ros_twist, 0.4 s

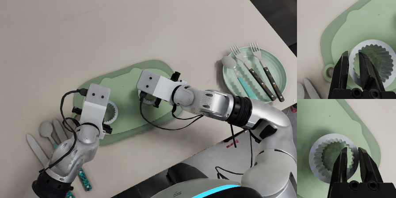R 351 -79 59, 73 31 -61, 62 -67 41, 15. L 341 86 62, 69 -25 -68, -58 -76 -30, 15. Camera 86 39 675, 34 -14 -93, -38 -92 0

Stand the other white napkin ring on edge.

right_twist: {linear: {x: 0.028, y: 0.028, z: 0.008}, angular: {x: -0.33, y: -0.50, z: 0.32}}
right_gripper: {position: 0.000}
left_twist: {linear: {x: 0.006, y: 0.010, z: 0.016}, angular: {x: 0.27, y: -0.36, z: -0.23}}
left_gripper: {position: 0.000}
